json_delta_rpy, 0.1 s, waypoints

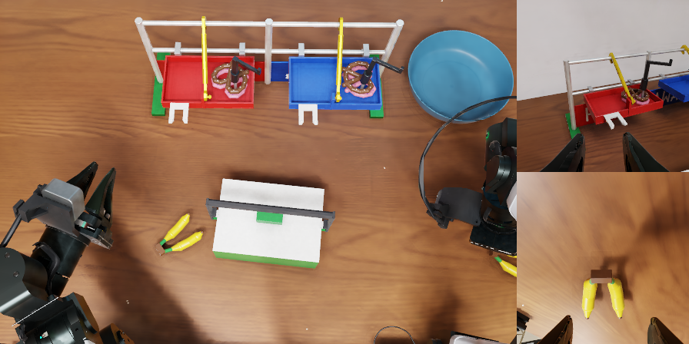R 209 -354 88, -11 -32 -94, 92 -40 3, 44. L 257 257 239, 93 -36 -3, -36 -93 0, 24. Camera 28 32 901, 33 1 -94, 1 -100 -1

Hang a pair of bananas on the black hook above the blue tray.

{"right": {"position": {"x": -3.8, "y": 1.6, "z": -4.8}, "rotation": {"roll": -0.1, "pitch": 0.8, "yaw": 1.0}}, "left": {"position": {"x": 0.1, "y": 0.2, "z": 0.1}, "rotation": {"roll": 0.1, "pitch": -0.1, "yaw": 0.0}, "grip": 0.27}}
